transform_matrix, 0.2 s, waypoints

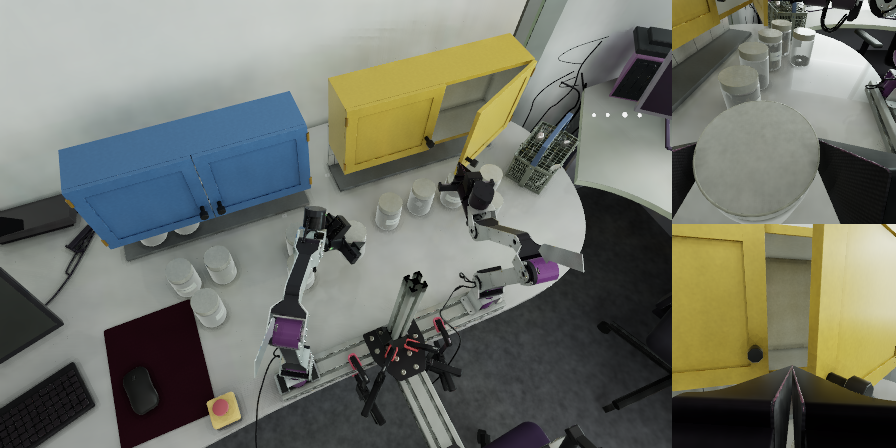R 359 -381 233, 95 -30 -5, -30 -95 0, 0. L 285 8 180, 19 -80 -58, -97 -23 1, 77. Camera -294 315 1273, 49 -21 -85, -38 -92 1
right matrix: 0.052 -0.304 0.951 0.359 -0.012 -0.953 -0.304 -0.381 0.999 0.005 -0.053 0.233; gripper: 0.000
left matrix: 0.141 -0.972 0.186 0.285 -0.558 -0.233 -0.796 0.008 0.818 0.008 -0.576 0.180; gripper: 0.077

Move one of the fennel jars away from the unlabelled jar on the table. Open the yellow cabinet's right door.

right matrix: 0.019 -0.477 0.879 0.404 -0.004 -0.879 -0.477 -0.369 1.000 0.005 -0.019 0.241
left matrix: 0.063 -0.996 0.061 0.267 -0.578 -0.086 -0.812 -0.024 0.814 0.015 -0.581 0.141; gripper: 0.036
